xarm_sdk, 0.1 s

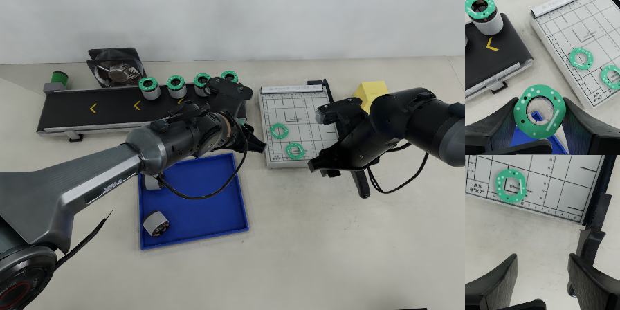R 326 -213 67, 11 3 -99, 25 -97 0, 53. L 412 -8 70, 48 -29 -83, -49 -87 2, 44. Camera 89 9 589, 46 -2 -89, -4 -100 0
right.set_servo_cartesian([325.6, -212.7, 66.5, -179.7, -6.5, 14.7])
right.set_gripper_position(450)
left.set_servo_cartesian([412.0, -8.3, 70.4, 178.9, -34.2, -28.8])
left.set_gripper_position(373)

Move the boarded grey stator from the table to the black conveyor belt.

right.set_servo_cartesian([325.5, -212.8, 66.2, -179.7, -6.4, 14.7])
left.set_servo_cartesian([440.4, 7.2, 66.3, 179.2, -33.5, -24.5])
left.set_gripper_position(320)
